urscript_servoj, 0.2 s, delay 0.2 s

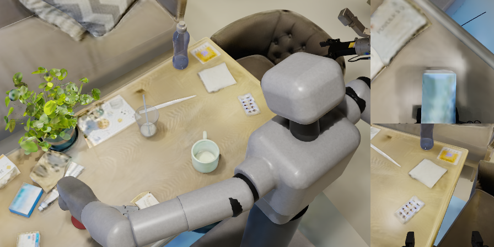R joints -51 30 76 -127 32 45 67, 260 -433 317, 76 31 -57, 39 -92 1, 70. L joints -89 71 129 -71 -2 -55 -55, 282 444 34, -26 -31 -91, -69 72 -5, 34. Camera -311 648 1521, 44 -36 -83, -64 -77 0
servoj([-0.8926, 0.5267, 1.3271, -2.2247, 0.5565, 0.7785, 1.1743]) # right
rq_move(0) # right
servoj([-1.5479, 1.2475, 2.2494, -1.2357, -0.0385, -0.9587, -0.9571]) # left
rq_move(132) # left

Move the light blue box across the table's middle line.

servoj([-1.5478, 1.2449, 2.2493, -1.2340, -0.0416, -0.9587, -0.9612]) # left
rq_move(158) # left
